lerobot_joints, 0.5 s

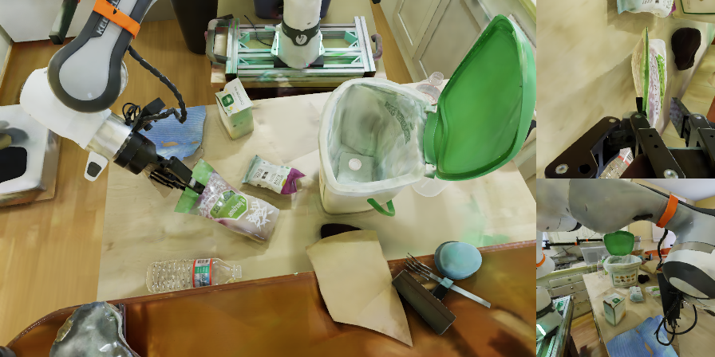R joints -42 38 3 -85 47 97 -36, 607 -261 117, 28 74 -62, 23 57 79, 31. Camera 923 -102 779, -46 0 -89, 1 100 -1
{"j1.pos": -42.4, "j2.pos": 37.5, "j3.pos": 2.9, "j4.pos": -84.8, "j5.pos": 46.7, "j6.pos": 97.1, "j7.pos": -35.8, "grip.pos": 35}

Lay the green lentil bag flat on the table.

{"j1.pos": -44.8, "j2.pos": 45.7, "j3.pos": 3.3, "j4.pos": -79.4, "j5.pos": 48.1, "j6.pos": 96.3, "j7.pos": -39.6, "grip.pos": 35}
